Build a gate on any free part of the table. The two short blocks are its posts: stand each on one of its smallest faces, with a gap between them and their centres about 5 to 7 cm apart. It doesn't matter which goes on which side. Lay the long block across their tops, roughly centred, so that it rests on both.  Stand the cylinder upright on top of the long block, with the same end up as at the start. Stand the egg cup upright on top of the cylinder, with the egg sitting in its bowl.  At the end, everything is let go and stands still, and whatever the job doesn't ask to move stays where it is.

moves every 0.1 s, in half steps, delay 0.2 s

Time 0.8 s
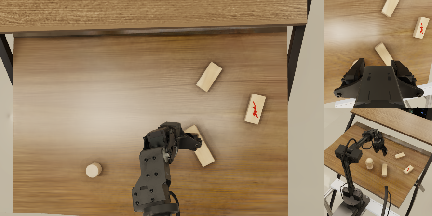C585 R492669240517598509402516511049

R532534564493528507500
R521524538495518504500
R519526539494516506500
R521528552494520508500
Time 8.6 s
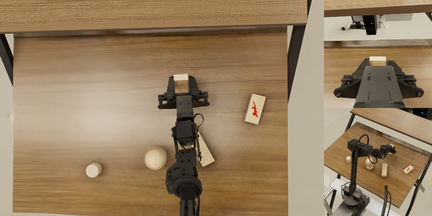C585 R490679267488537592401494490030

R492506490530488498490
R491508492527490499490
R492508497522492500490
R494508501517492499490
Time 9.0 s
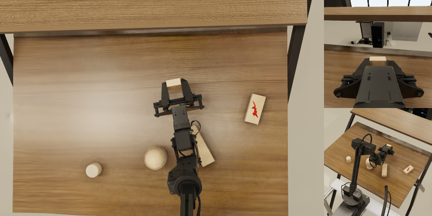C585 R486680265479515597402498479030

R499508502511496498490
R503510502
R504506505
R506504506506502499490
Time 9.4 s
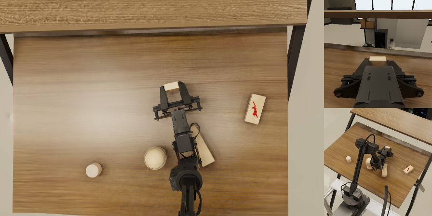C585 R486684264477511597403499477030

R506508506
R505506503
R505502503
R503502502
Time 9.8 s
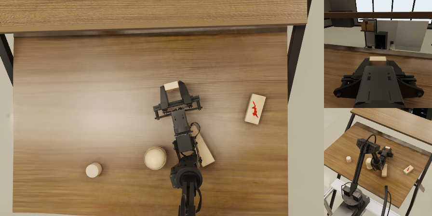C585 R486684265476507597403499476030

R503504502
R503502502
R503502502
R503502502
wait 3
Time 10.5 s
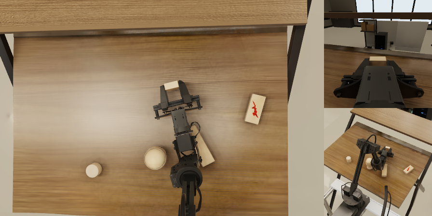C585 R486684265476507597403500476030

R503502499498502499514
R503502499497502501511
R502502501497500501509
R499488502
R497490501
R497492501
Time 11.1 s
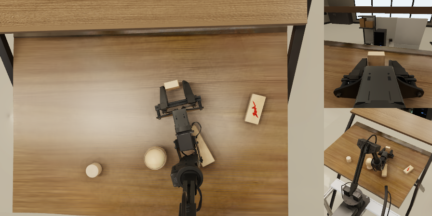C585 R487686265478511597403501478039

R497474486503498502510
R497454472503496502510
R516454465499504502506
R537462470493514503500
R558480474484522502500
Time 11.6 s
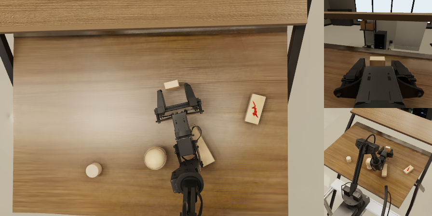C585 R487680261478509597403501478049

R572488478483526501500
R567492482486524503500
R570496484489520502500
R574502487487520501500
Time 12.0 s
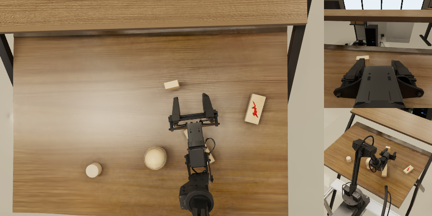C585 R499678257492519598400499492049

R582502485486522500500
R548498489491512499500
R549502492493514500500
R557510490487516501500
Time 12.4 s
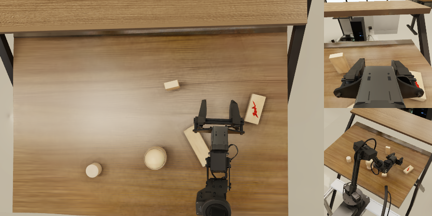C585 R513678255505528596400498505049

R564510490487518501500
R548500496493514500500
R536504497494512498500
R528510497493510500500
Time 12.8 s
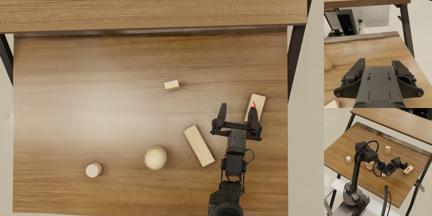C585 R523681252514537592401498516049

R526512498493510500500
R526510498493510500500
R520510499493508500500
R516512498496506499500
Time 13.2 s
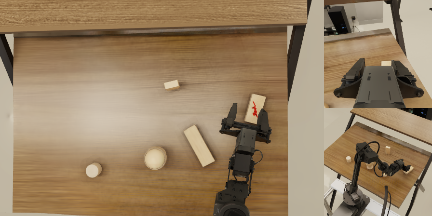C585 R527683252520541589402499522049

R513512499498506499500
R513514499497506501500
R512514501
R508510503
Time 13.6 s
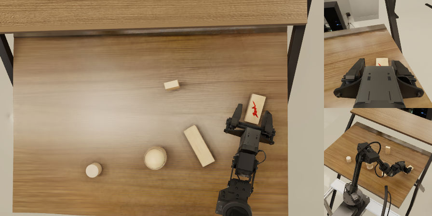C585 R529685251523543587403500525049

R504506501
R503500502
hold
R501498503
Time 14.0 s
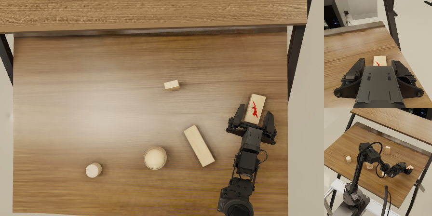C585 R530687251524544587404499527049

hold
hold
R498510503
R495518504
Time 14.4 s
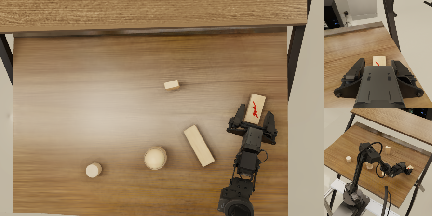C585 R530687251524544587404499527049

R493520503
R492514502
R493514503
R493514503
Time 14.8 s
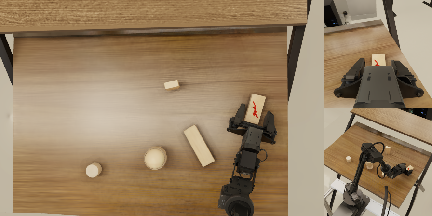C585 R531690251525544587404500527049

R496516502
R496512502
R496510502
R494506501500498500460
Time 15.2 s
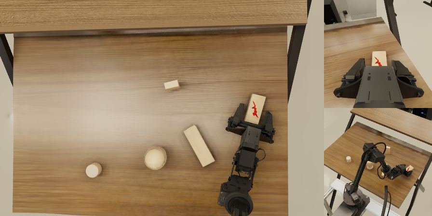C585 R531692251524544587404500527049

R496502502500498500460
R496502499498500499465
R496504499497500501472
R496504499499498502472
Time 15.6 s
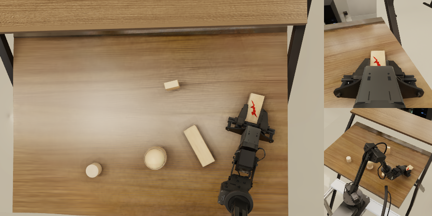C585 R531692252524543587404500527029

R496502499500498500472
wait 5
R496484499
R493466500497498501490
R488460504489496498490
R487458506487496494490
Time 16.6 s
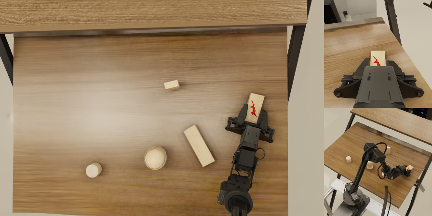C585 R530691252524546585403501526029

R481466507480496494490
R475470505476494496490
R471466512477492499490
R468466512475490498490
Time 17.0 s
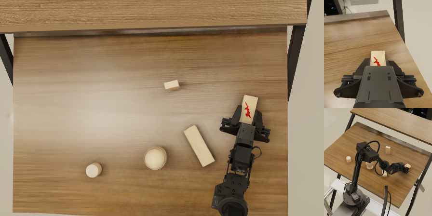C585 R526689251521560577403506522029

R465468513475490498490
R462470511475488498490
R459472511475488498490
R457474510472486498490
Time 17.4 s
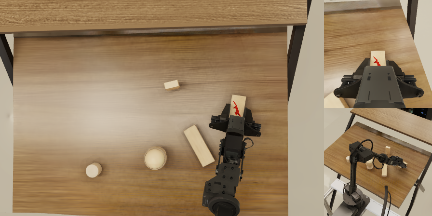C585 R519686251517576563402510514029

R457480510469488499490
R457484510470488502490
R456488509470488502490
R457490507468488501490
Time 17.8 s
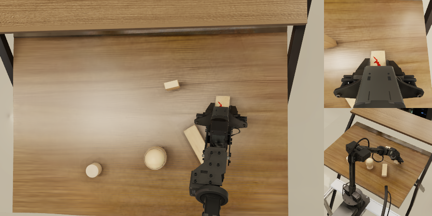C585 R511684252512589544401512503029

R458490508468488501490
R460490507468490501490
R464490507468490501490
R462494506467490499490
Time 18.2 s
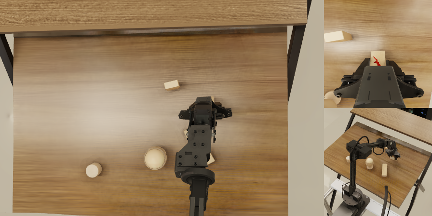C585 R503683252510597522401512493029

R465494506468492501490
R468496505467492502490
R471498504466492501490
R472500506466494501490
